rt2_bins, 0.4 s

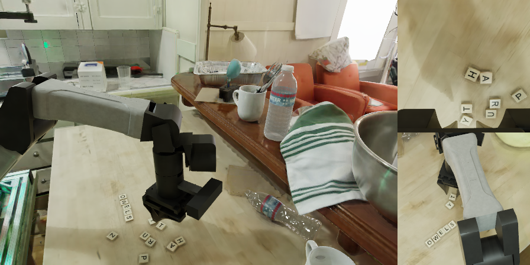R 398 -174 43, 5 -3 -100, -85 -52 -2, 28. Camera 282 -590 482, 40 79 -46, 90 -44 4

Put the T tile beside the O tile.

0 128 128 127 128 128 128 156
